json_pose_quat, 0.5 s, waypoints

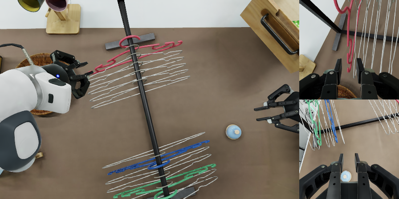R 510 -326 305, -12 68 -72, 99 5 -12, 28. L 653 193 322, 47 -32 -82, -84 -44 -31, 27. Camera 467 2 874, 16 0 -99, -2 -100 0
{"right": {"position": [0.510, -0.326, 0.305], "rotation": [0.308, -0.656, -0.655, -0.214], "gripper": 0.028}, "left": {"position": [0.653, 0.193, 0.322], "rotation": [0.002, 0.794, -0.529, 0.300], "gripper": 0.027}}

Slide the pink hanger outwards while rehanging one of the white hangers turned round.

{"right": {"position": [0.482, -0.271, 0.203], "rotation": [0.343, -0.536, -0.730, -0.248]}, "left": {"position": [0.705, 0.158, 0.279], "rotation": [0.004, 0.782, -0.540, 0.310], "gripper": 0.028}}
